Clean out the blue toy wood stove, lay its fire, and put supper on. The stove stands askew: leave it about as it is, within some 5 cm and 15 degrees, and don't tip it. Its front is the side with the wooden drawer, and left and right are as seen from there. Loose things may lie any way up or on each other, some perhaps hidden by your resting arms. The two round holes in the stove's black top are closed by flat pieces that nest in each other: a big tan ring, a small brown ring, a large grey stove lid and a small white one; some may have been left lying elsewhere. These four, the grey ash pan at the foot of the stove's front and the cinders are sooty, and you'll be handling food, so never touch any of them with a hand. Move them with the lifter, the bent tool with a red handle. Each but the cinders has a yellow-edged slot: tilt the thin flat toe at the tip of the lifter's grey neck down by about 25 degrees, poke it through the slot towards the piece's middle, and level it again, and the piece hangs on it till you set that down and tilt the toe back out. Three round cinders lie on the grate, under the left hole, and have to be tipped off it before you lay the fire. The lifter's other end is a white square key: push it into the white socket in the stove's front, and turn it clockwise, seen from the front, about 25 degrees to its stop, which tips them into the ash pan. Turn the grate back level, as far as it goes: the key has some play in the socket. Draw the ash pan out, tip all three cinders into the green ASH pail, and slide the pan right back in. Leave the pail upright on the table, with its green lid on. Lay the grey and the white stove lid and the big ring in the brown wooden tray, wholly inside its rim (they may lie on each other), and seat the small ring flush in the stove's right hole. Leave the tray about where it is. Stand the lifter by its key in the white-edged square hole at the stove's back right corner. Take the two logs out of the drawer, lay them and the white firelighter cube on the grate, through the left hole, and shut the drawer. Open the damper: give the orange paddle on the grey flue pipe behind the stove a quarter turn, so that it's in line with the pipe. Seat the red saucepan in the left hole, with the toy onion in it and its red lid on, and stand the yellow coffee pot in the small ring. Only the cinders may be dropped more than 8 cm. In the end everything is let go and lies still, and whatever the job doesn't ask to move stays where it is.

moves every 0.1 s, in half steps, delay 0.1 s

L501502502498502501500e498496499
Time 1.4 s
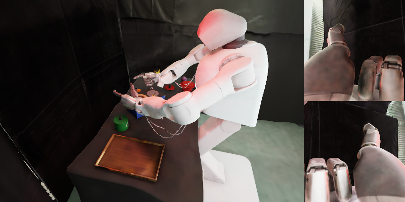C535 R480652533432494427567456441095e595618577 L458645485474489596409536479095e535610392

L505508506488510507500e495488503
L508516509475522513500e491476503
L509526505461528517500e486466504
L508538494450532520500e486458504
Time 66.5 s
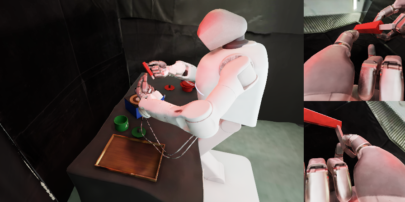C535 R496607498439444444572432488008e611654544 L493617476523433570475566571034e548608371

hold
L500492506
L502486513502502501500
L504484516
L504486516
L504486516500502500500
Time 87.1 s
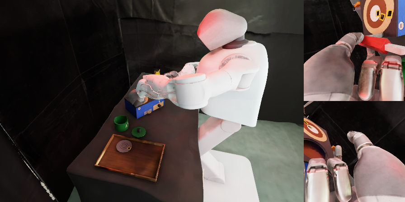C535 R520649529418477448529404496029e647641566 L479650478509555583442571460014e536582380

L526506552498510499490e484504533
L503504509
L500502500
hold
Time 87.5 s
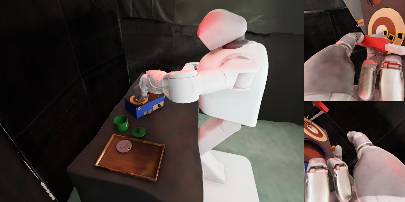C535 R520649529418477448529404496029e647641566 L484651489515556582439570463014e532583388

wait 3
L498504499500504500490
L499508498500508500490
L501510498
L500510500e495476515
L499510502e494470519
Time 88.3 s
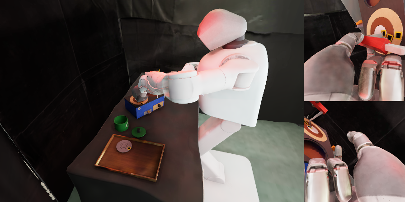C535 R520649529418477448529404496029e647641566 L484653489518556581438571465014e532583389

L497504503
L499506502
L499506502
L501508498505500504490e499490504
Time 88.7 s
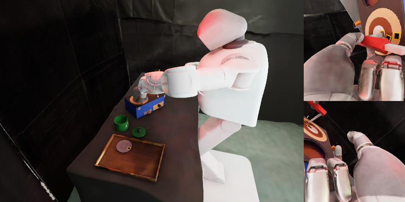C535 R520649529418477448529404496029e647641566 L484655489518556581438570465014e531580391

L504508495513500506490e504494495
L504504495515500507490
L503506490515498507490
L503508490515500507490
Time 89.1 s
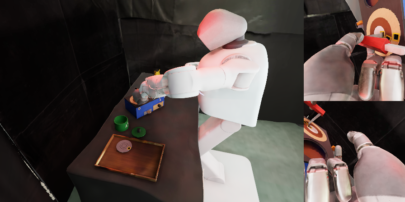C535 R520649529418477448529404496029e647641566 L484656488515549586435570472014e531580390

L503508490515500507490
L505508491515500507490
L505508491514500508490
L504508493514500508490
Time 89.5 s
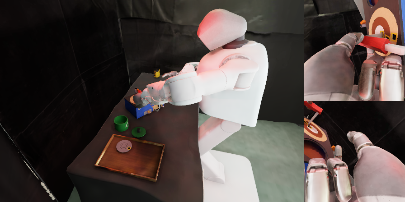C535 R520649529418477448529404496029e647641566 L485658487513539591431569480014e533585386

L504508493515500507490
L505508491513500506490
L502508492513500506490
L502508492515500507490
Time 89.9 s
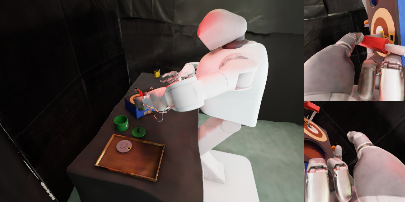C535 R520649529418477448529404496029e647641566 L486659485511530595427567487014e534589383

L504508493515500507490
L504506495511500505490
L504506495510500503490
L501498496508500502490
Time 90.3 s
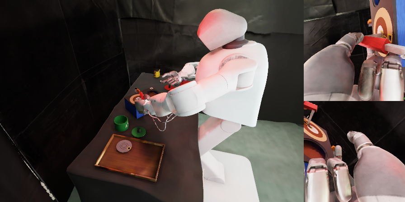C535 R520649529418477448529404496029e647641566 L487661484510521597424564493014e535593382

L501492496505500504490
L501486498
L500484500
L498482499
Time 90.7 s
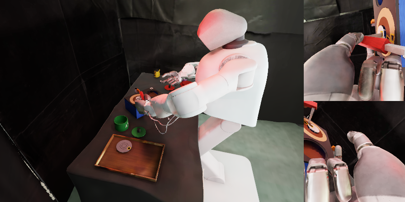C535 R520649529418477448529404496029e647641566 L487659483509518598423563495014e536593381

L498482499
L500482500
L500482500
L498490499
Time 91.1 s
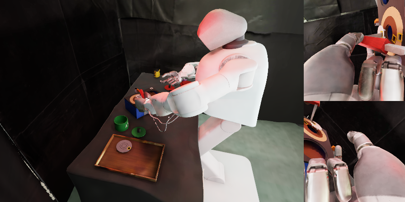C535 R520649529418477448529404496029e647641566 L487655483509518598423563495014e537592380

hold
hold
hold
L450498464500484500490e507502490
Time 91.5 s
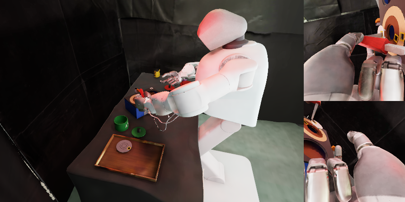C535 R520649529418477448529404496029e647641566 L487654483509518598423563495014e538591379

L351492371500448500490e525506466
L301486289500424500490e538506451
L356486314500440500490e533504462
L445494419500476500490e513502483
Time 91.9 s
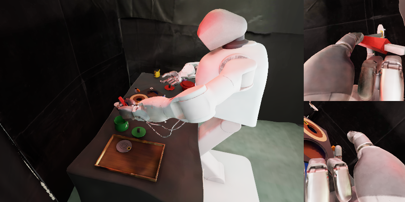C535 R520649529418477448529404496029e647641566 L457652453471518594430563467014e542592373

L493500488
hold
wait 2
L501518471502494499490e509506492
L505560395506474495490e527518473
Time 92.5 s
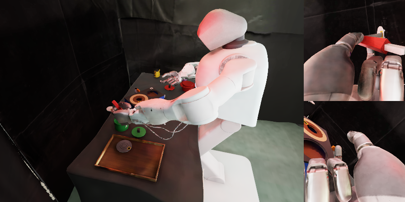C535 R520649529418477448529404496029e647641566 L453652446465518592432563462014e545593370

L521598308506454495490e551524455
L542608260499446498490e564520448
L556588270492450500490e560510455
L545550344492466500490e540502472
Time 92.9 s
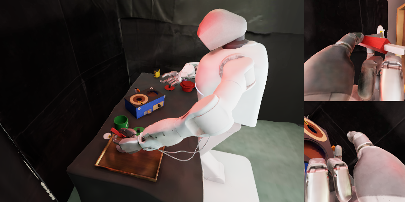C535 R520649529418477448529404496029e647641566 L459671405437517576449565443014e554596362

L520518441496488499490e516500490
L503502490
hold
hold
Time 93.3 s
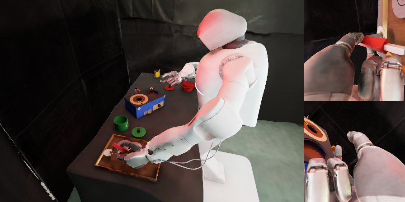C535 R520649529418477448529404496029e647641566 L463675391430519569455563437014e558597359

hold
L502510501
L502518501
L501512502
L501510502
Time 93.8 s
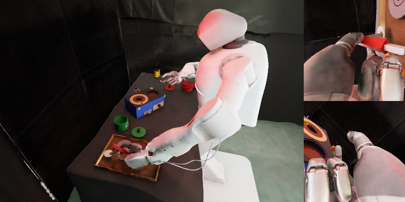C535 R520649529418477448529404496029e647641566 L463677391430519569455563437014e557598360

L499514502
L499514502
L502508501
L502506501e507512498
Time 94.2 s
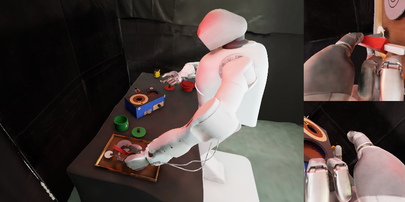C535 R520649529418477448529404496029e647641566 L463679391430519569455563437014e556599361

L500506500e507514498
L503510497
L500508500
L497500503500500494490
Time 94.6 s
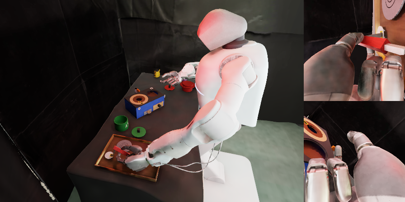C535 R520649529418477448529404496029e647641566 L463681391430520569456563437014e557600361

L493494502498500487490
L492490500496500486490
L493490502496500486490
L491490501498500487490
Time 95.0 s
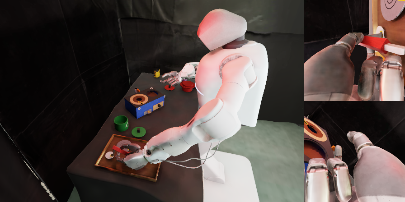C535 R520649529418477448529404496029e647641566 L462680392432527568462566436014e558598360

L492490500498500487490
L494490500496500486490
L491490501496498486490
L494494500499498491490
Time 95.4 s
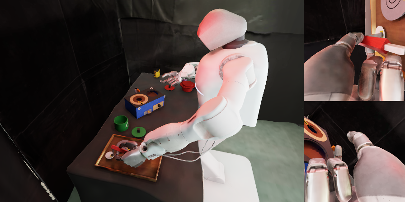C535 R520649529418477448529404496029e647641566 L461678392436536567469568434014e558596359

hold
hold
hold
L498498501499502496490
L493494502497500489490
